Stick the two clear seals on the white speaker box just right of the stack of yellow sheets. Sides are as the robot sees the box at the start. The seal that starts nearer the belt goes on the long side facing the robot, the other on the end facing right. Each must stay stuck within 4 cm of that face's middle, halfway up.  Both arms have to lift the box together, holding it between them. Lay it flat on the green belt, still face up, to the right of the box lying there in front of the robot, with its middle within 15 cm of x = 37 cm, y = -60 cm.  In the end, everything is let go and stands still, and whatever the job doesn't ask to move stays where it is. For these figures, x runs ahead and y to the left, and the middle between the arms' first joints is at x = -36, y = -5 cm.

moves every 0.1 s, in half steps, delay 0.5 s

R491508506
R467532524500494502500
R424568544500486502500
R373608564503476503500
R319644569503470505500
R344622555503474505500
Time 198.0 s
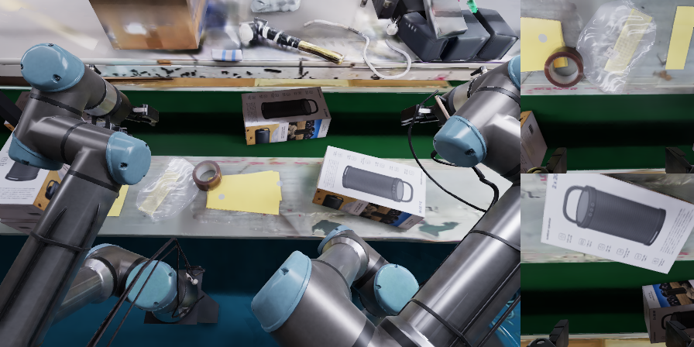C559 R604637372501588548400499504088 L418640376498589545400498501087

R310638540503472505500
R288646517504470507500
R327616505503476505500
R316620487504476507500
R330608474504478507500
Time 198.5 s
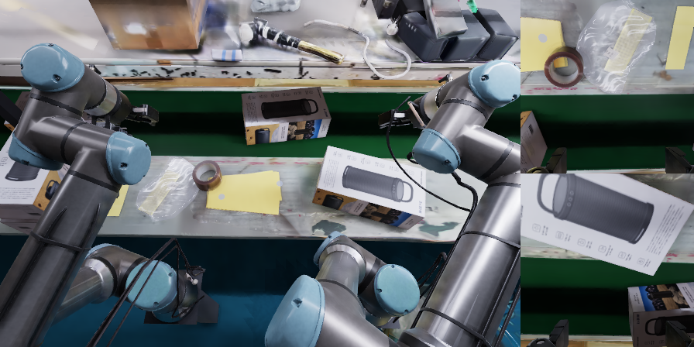C559 R588650380494587549400497494088 L418640376498589545400498501087

R355590470501482506500
R396564475501486504500
R436540482500492502500
R467522489
R484512493
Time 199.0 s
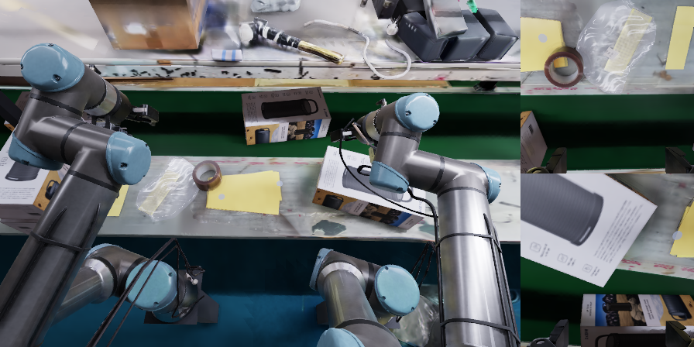C559 R561669382485586549402494480088 L418640376498589545400498501087

R493506497
R496504499
hold
hold
hold
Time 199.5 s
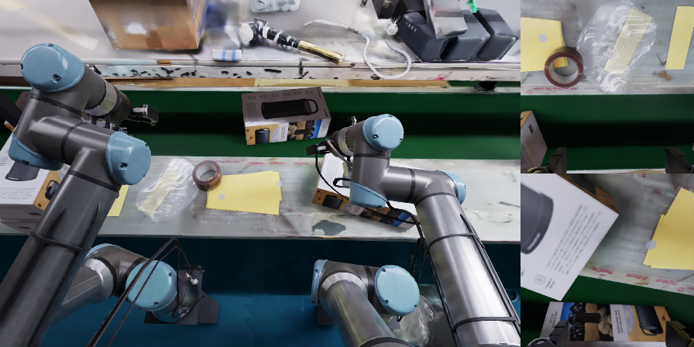C559 R548677379481585549404493475088 L418640376498589545400498501087

hold
hold
R497502505
R485510514
R462524529499500496500
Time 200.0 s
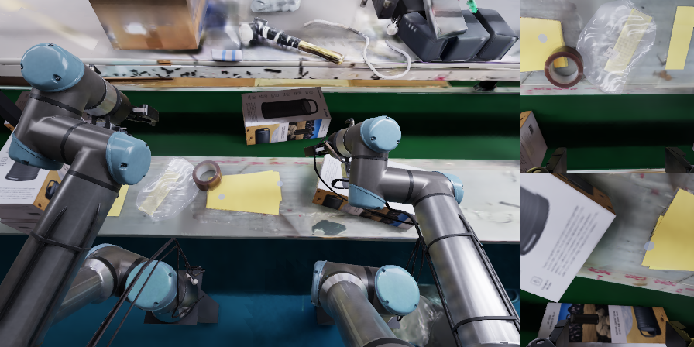C559 R548677379481585549404493475088 L418640376498589545400498501087

R431542547500500492500
R393562562502500489500
R350584570505500486500
R307608563509500488500
R266628546514502489500
R307604528513502493500
R285618503518502496500
R270630472522502499500
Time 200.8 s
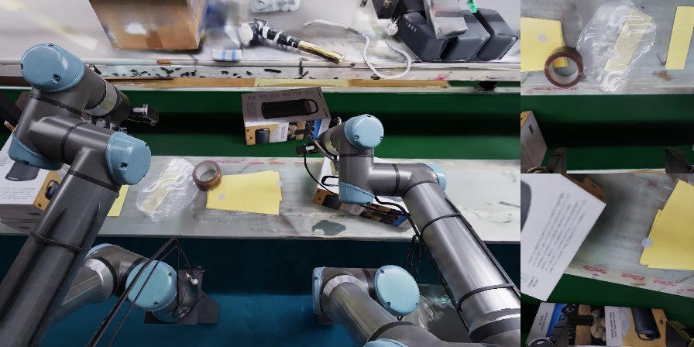C559 R539683385484586548403496475088 L418640376498589545400498501087

R316606469518500500500
R299620440521500503500
R299626411522500507500
R340600422518500506500
R341606401519500510500
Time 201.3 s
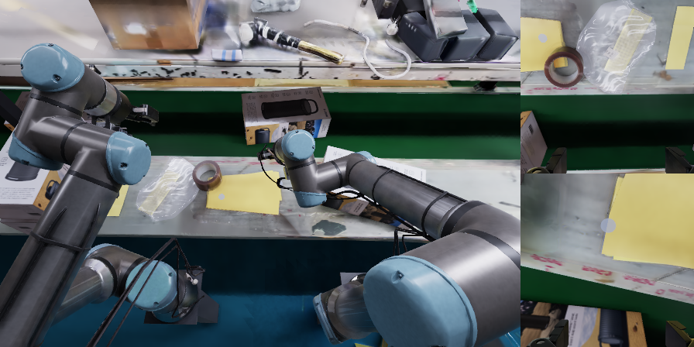C559 R508701390488583554403502476088 L418640376498589545400498501087

R358602393519500510500
R374596392517500512500
R401578408515500511500
R433554433510500508500
R462530460507500504500
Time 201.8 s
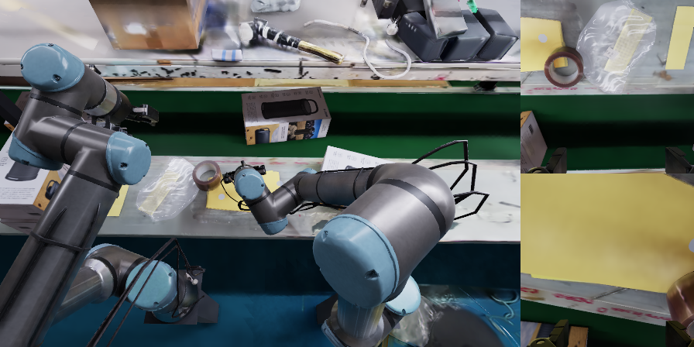C559 R479718380487577562403503476088 L418640376498589545400498501087

R479516478
R489506490
R495502497
hold
hold
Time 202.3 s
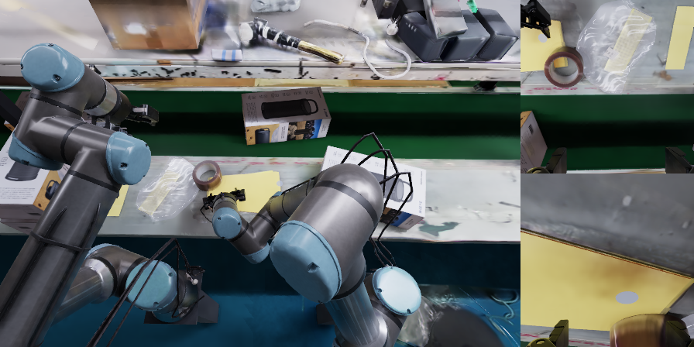C559 R464730367483571568403500476088 L418640376498589545400498501087

hold
hold
R499502504500500500460
R497506507500500500460
R496508511500500500460
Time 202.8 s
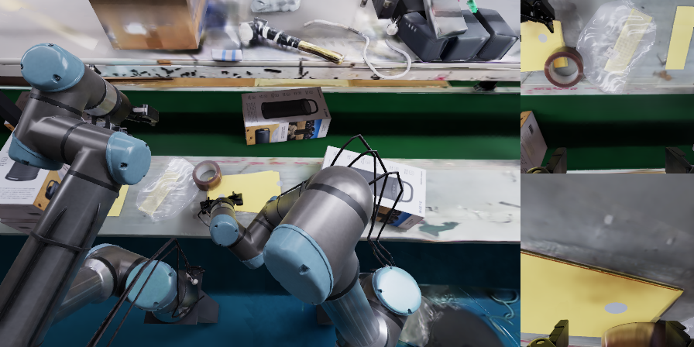C559 R463731366483571569403500476088 L418640376498589545400498501087

R496510511
R496510511498500500461
R498510511498500500477
R498510511498500500486
R498510509500500500486
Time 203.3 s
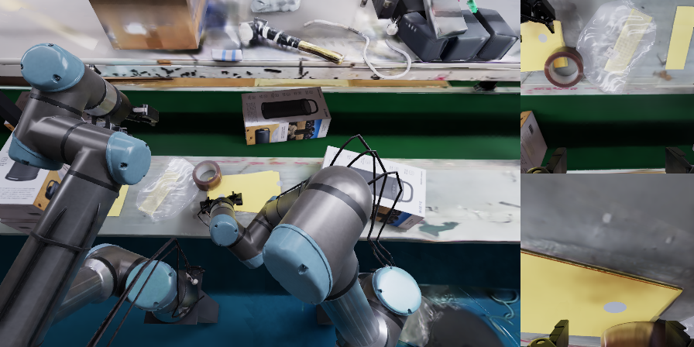C559 R463731366483570569403500476072 L418640376498589545400498501087

R498508509
R499508506
R499508506
R499508506
R499508506
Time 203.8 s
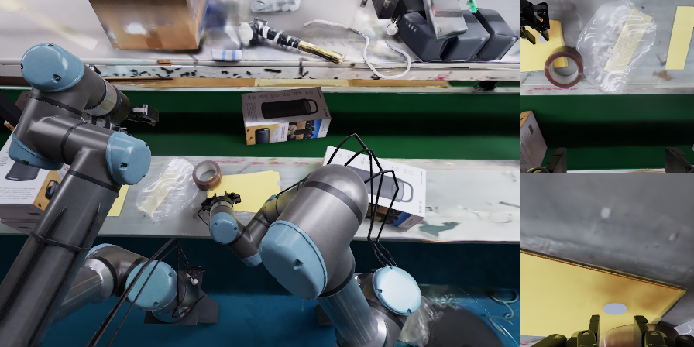C559 R462733368483571569403500476033 L418640376498589545400498501087

R501506504
R501506504
R501506504
R499506504
R499508506
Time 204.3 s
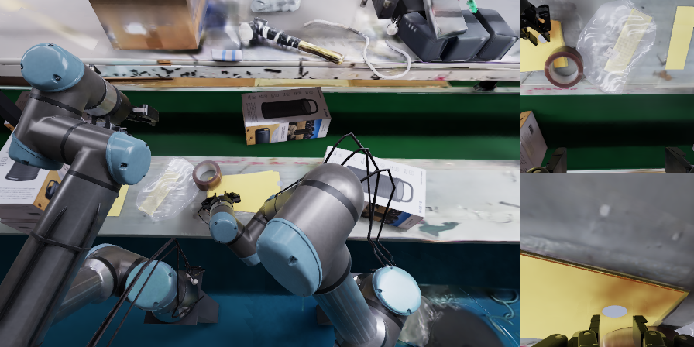C559 R462734369483571569403500476033 L418640376498589545400498501087

R499508506
R499508504
R501506504
R500504502
hold
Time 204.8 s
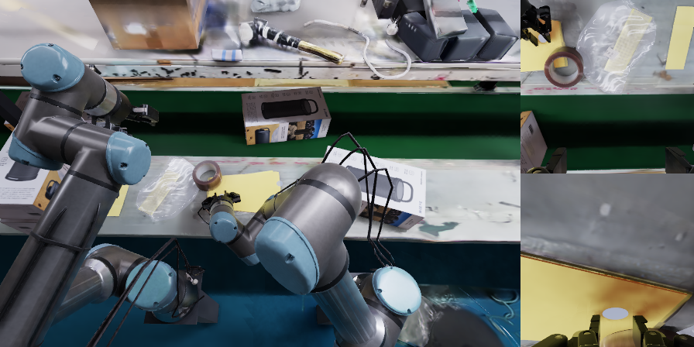C559 R462735369483570569403500476033 L418640376498589545400498501087

hold
hold
R500500500500500500490
R500498500500500500490
R500498500500500500490
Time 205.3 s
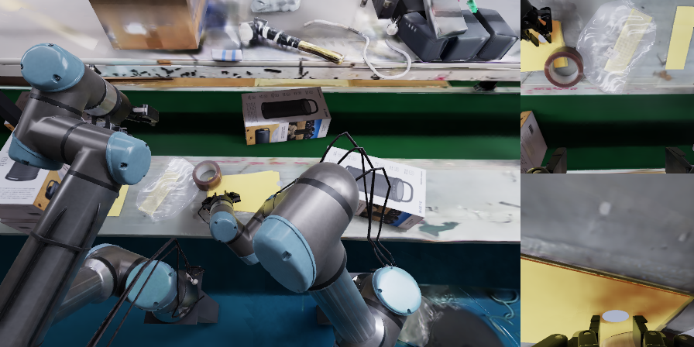C559 R462736370483570569403500476033 L418640376498589545400498501087

hold
hold
hold
R500486500500500500486
R500474500500500500487
R500464500500500500486
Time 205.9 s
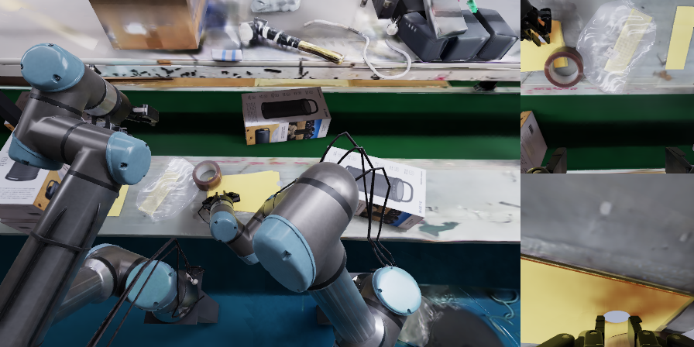C559 R462736370483571569403500476024 L418640376498589545400498501087

R500456500
R500454500
R500452500
R500450500
R500458500
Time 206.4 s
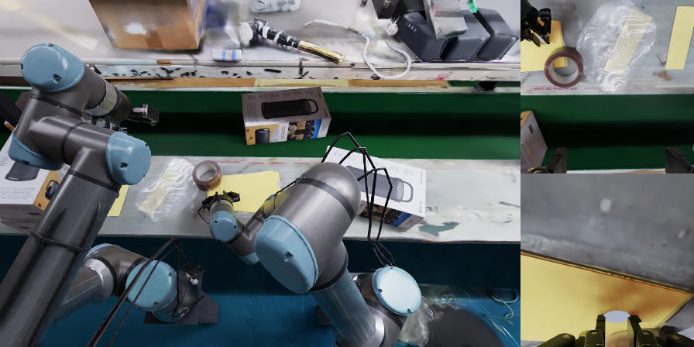C559 R462734370483571569403500476023 L418640376498589545400498501087

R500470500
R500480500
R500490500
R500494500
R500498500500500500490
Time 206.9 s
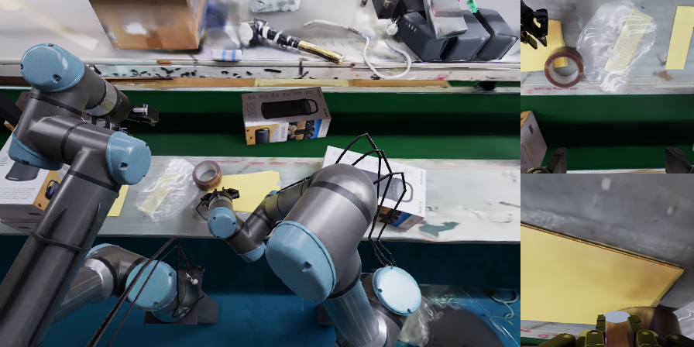C559 R462727370483571569403500476023 L418640376498589545400498501087

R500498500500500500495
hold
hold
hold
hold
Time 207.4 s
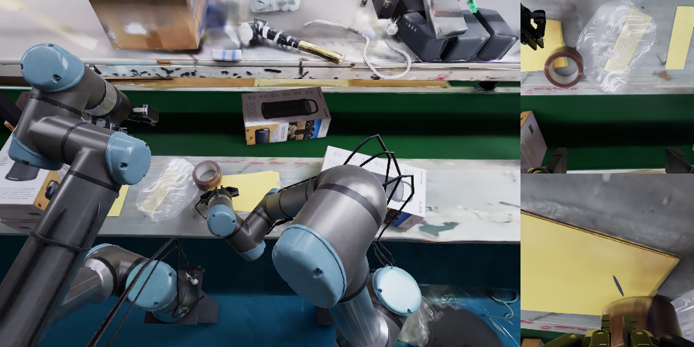C559 R462725370483571569403500476010 L418640376498589545400498501087

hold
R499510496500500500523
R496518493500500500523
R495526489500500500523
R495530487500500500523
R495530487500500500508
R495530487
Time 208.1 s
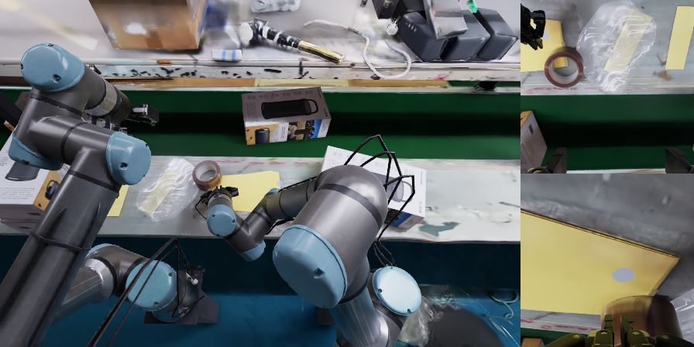C559 R462725370483571569403500476010 L418640376498589545400498501087

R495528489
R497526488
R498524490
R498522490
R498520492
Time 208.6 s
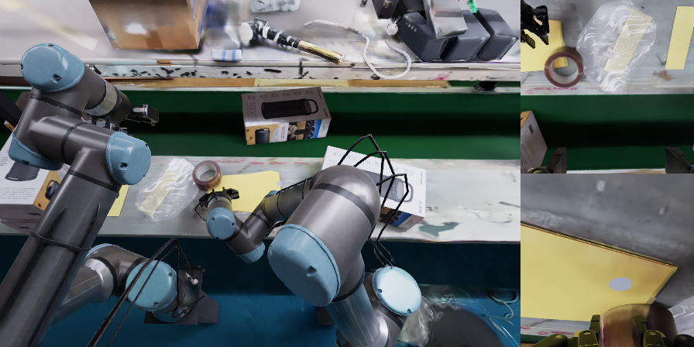C559 R461728368483571569403500476033 L418640376498589545400498501087

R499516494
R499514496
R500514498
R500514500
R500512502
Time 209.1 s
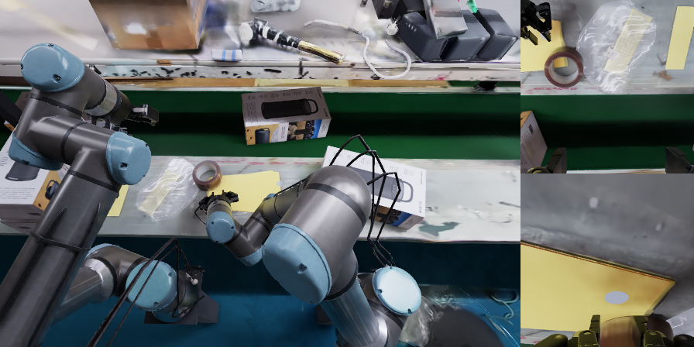C559 R460731367483571569403500476033 L418640376498589545400498501087

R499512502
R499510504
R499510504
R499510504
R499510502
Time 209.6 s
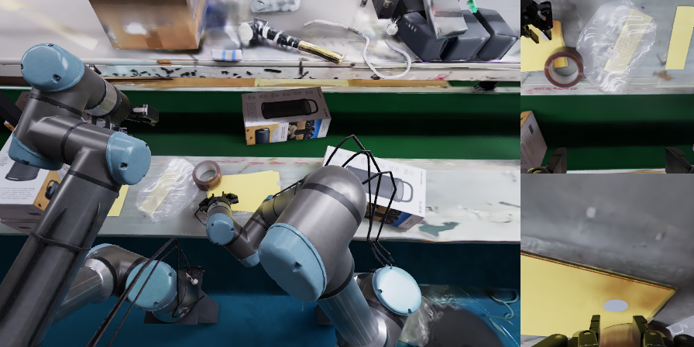C559 R460733367483571569403500476033 L418640376498589545400498501087

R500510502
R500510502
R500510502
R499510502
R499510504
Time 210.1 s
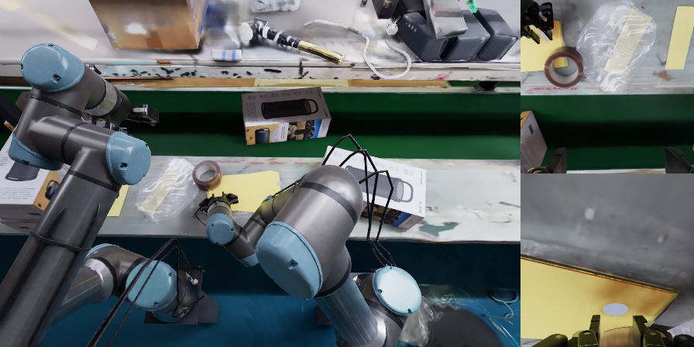C559 R460734367483571569403500476033 L418640376498589545400498501087

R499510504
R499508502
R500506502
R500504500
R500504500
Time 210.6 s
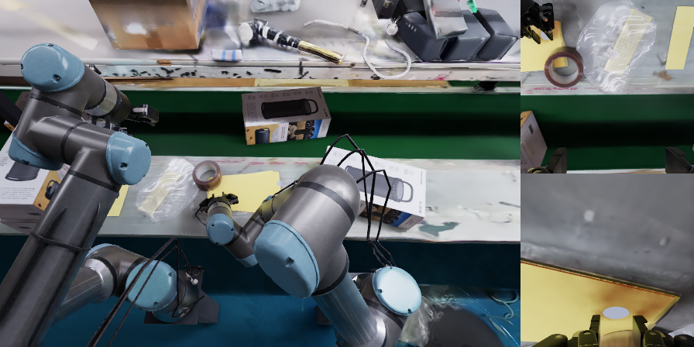C559 R460735368483571569403500476033 L418640376498589545400498501087

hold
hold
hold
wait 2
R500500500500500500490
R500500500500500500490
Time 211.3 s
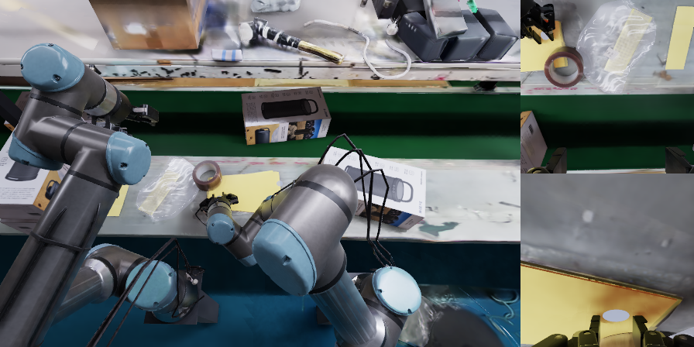C559 R460736368483571569403500476033 L418640376498589545400498501087

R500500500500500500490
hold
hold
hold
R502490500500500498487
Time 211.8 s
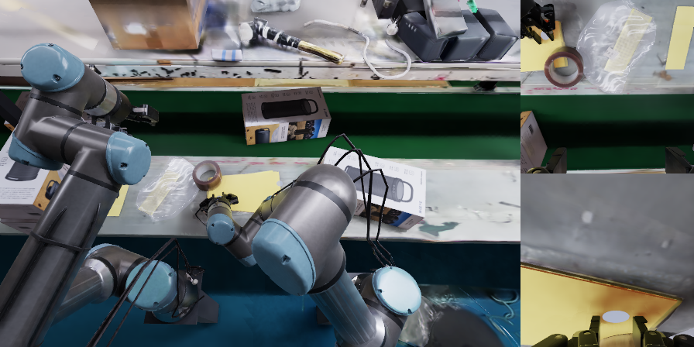C559 R460736368483571569403500476033 L418640376498589545400498501087

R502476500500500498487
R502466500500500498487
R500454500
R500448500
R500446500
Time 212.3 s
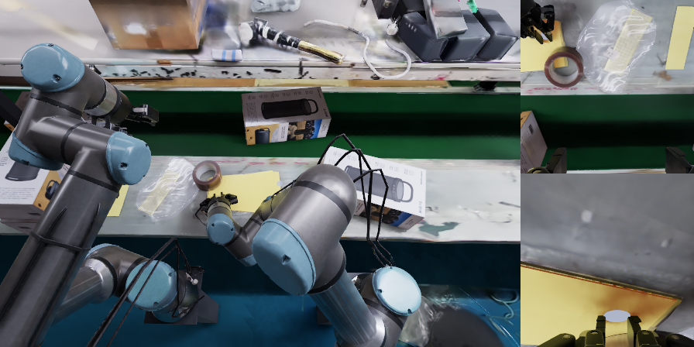C559 R459736368483570569403500476023 L418640376498589545400498501087

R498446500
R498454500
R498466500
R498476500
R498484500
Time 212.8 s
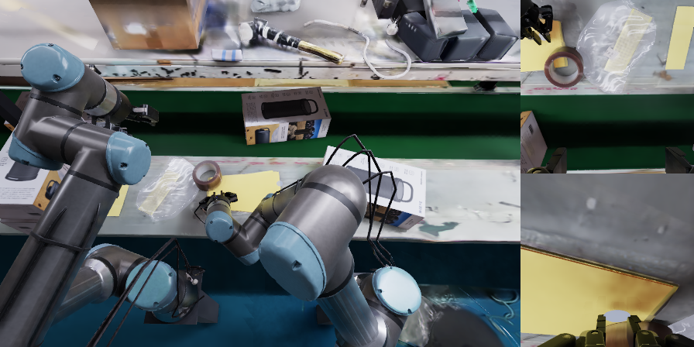C559 R460731368484571568403501476023 L418640376498589545400498501087

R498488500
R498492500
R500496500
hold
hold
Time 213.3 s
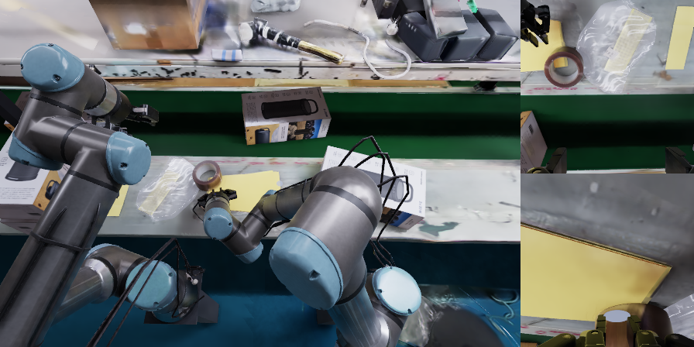C559 R460726368484571568403501476023 L418640376498589545400498501087

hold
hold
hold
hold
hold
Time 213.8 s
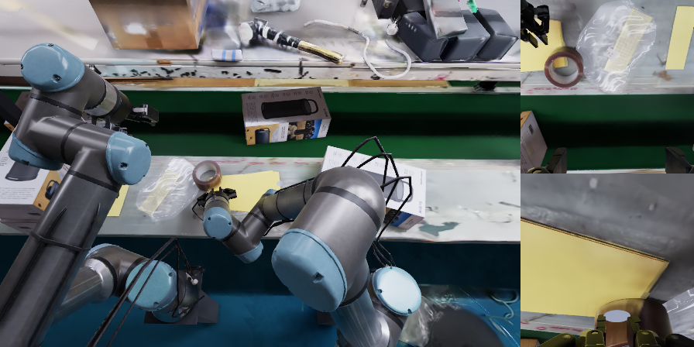C559 R460725368483571569403500476023 L418640376498589545400498501087

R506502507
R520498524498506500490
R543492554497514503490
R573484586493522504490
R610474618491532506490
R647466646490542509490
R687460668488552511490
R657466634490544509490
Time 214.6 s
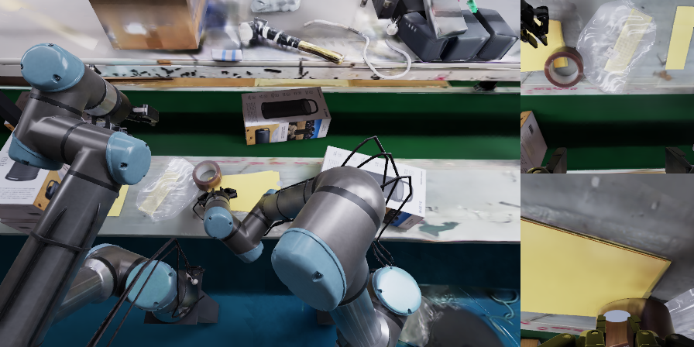C559 R461725370484571569403500477023 L418640376498589545400498501087

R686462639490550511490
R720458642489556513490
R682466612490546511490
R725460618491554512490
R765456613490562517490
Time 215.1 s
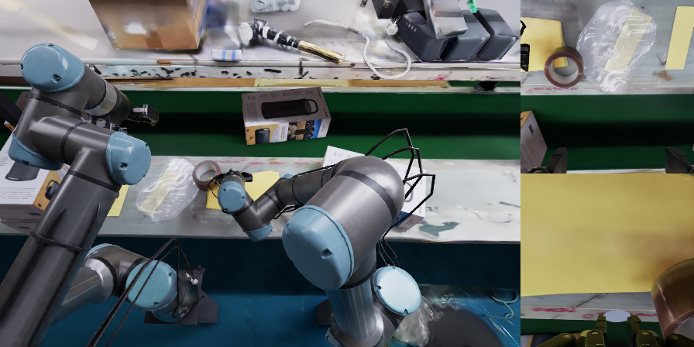C559 R481721389495574567400496497023 L418640376498589545400498501087

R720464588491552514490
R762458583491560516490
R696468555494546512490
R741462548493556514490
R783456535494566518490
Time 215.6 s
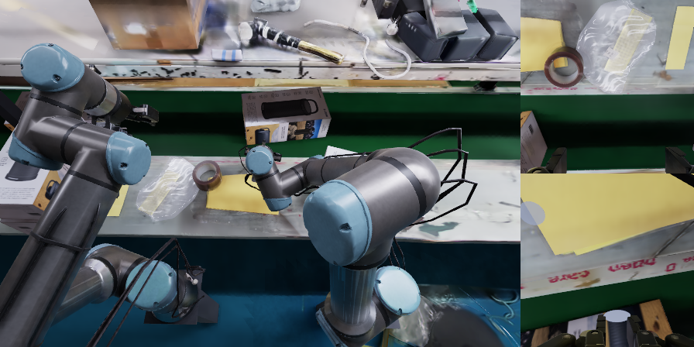C559 R511716408508578563403491524023 L418640376498589545400498501087

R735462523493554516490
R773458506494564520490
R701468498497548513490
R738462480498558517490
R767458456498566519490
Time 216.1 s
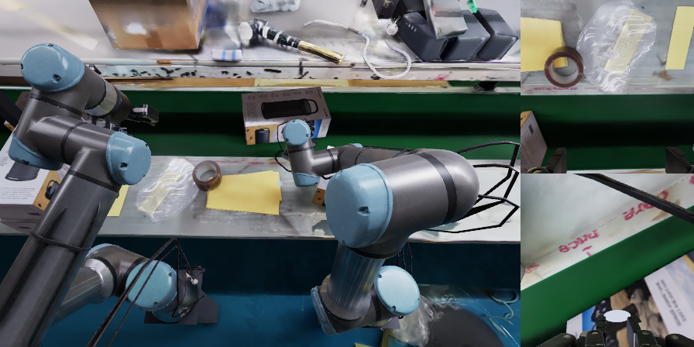C559 R547710419519581555415485551023 L418640376498589545400498501087

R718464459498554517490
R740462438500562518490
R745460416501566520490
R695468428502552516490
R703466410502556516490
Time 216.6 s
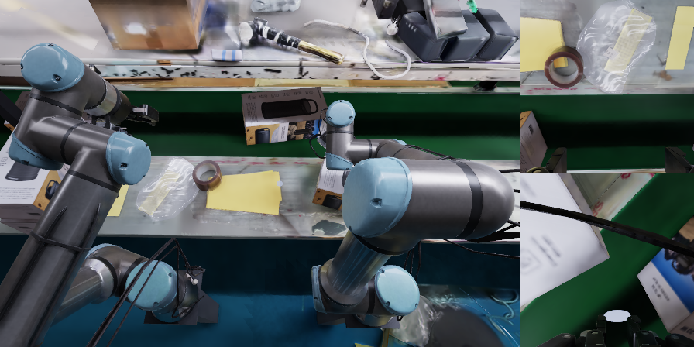C559 R583705420528584546436480574023 L418640376498589545400498501087

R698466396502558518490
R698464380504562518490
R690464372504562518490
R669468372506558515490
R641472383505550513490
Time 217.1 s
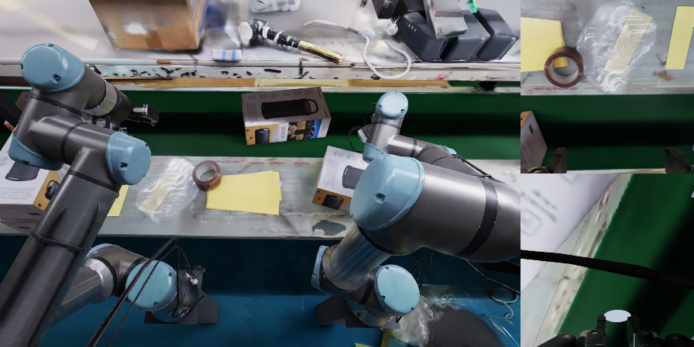C559 R618700410532587537465475590023 L418640376498589545400498501087

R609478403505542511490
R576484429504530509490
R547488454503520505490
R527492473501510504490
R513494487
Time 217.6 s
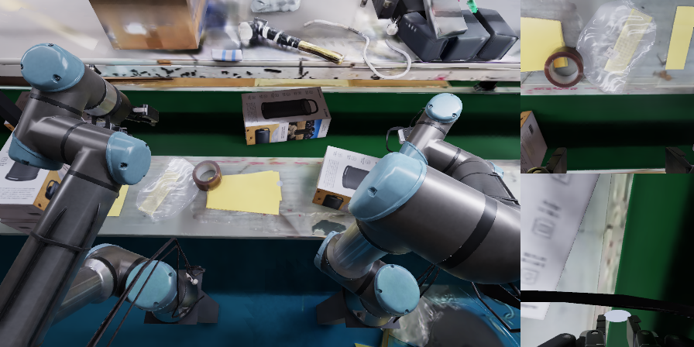C559 R647695392535590528496472596023 L418640376498589545400498501087

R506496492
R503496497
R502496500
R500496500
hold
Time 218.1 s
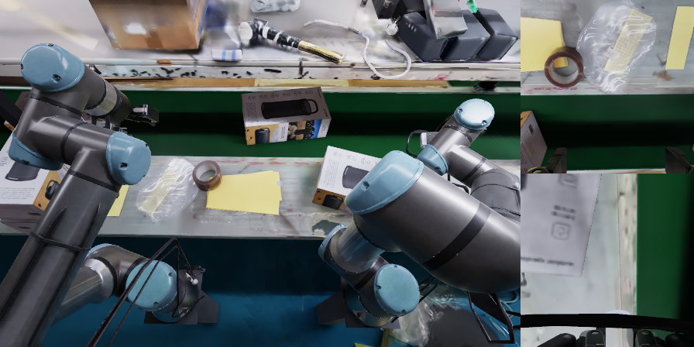C559 R656693384535590525509471595023 L418640376498589545400498501087

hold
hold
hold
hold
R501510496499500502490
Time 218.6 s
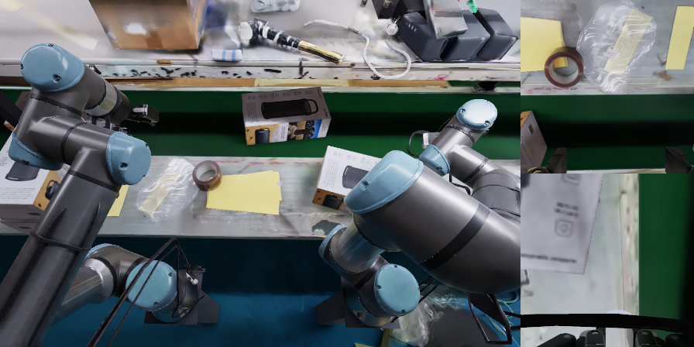C559 R656693383535591524509471595023 L418640376498589545400498501087

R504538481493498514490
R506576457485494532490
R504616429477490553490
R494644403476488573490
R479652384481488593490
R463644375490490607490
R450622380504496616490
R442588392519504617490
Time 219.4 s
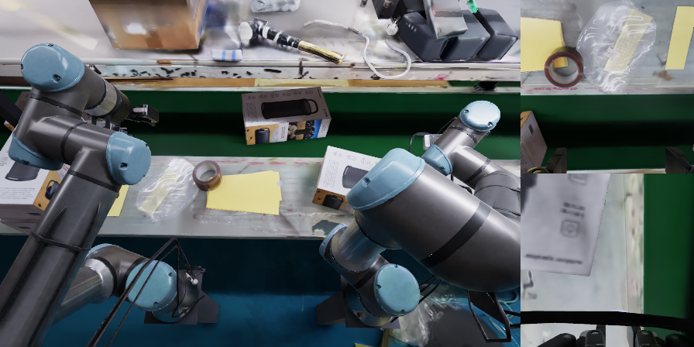C559 R656698380527594521510475596023 L418640376498589545400498501087

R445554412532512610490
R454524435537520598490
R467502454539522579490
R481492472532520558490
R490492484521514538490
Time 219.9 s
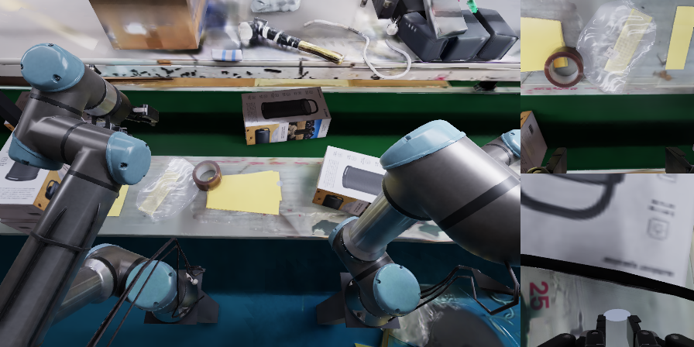C559 R652720363476596514513488598023 L418640376498589545400498501087

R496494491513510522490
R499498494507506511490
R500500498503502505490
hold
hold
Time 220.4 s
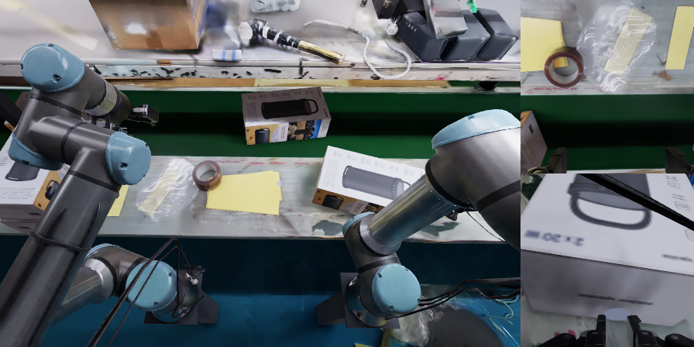C559 R646723354440573533529480594023 L418640376498589545400498501087

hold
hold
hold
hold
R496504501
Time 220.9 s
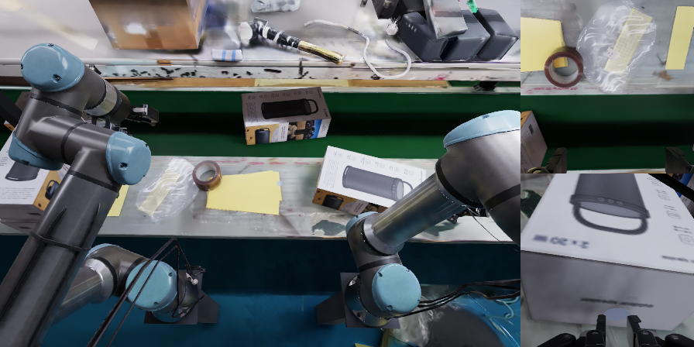C559 R646722354438569537532479592023 L418640376498589545400498501087

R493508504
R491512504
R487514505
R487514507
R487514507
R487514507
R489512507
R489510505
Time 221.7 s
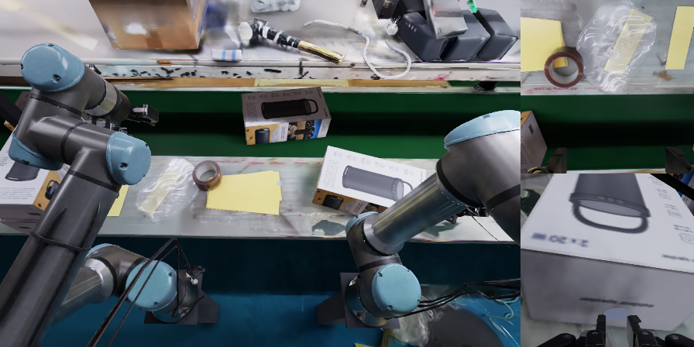C559 R646723354438569537531479593023 L418640376498589545400498501087

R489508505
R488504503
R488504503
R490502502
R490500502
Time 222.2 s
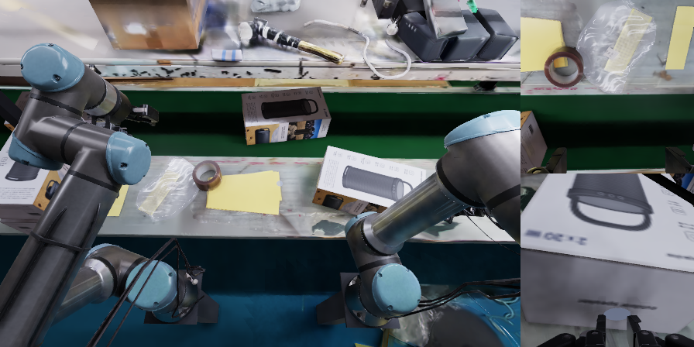C559 R644725355438569537531479593023 L418640376498589545400498501087

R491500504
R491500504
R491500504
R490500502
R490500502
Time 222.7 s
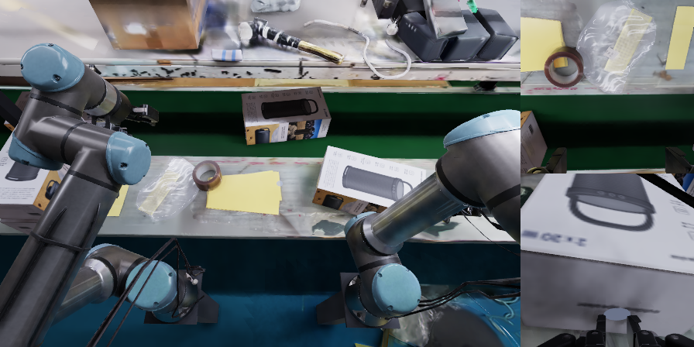C559 R643726355438569537531479593023 L418640376498589545400498501087

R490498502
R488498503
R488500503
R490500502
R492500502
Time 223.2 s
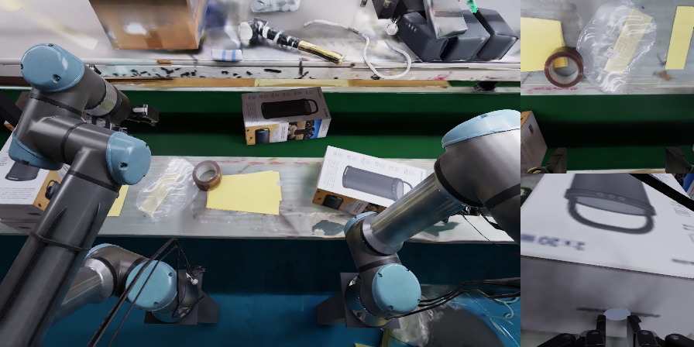C559 R642726356438569537531479593023 L418640376498589545400498501087

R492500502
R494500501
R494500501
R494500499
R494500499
